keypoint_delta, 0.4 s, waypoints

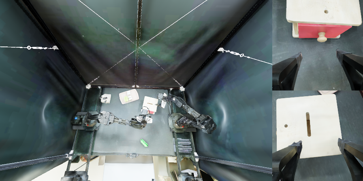R 243 1084 401, -63 75 19, 29 0 96, 60. L 134 1133 266, 30 73 61, 95 -20 -22, 60. Camera 1241, 2 90 44, 100 -3 0

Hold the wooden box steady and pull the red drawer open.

R492527507500499503503499502 L518510530485524472510519467
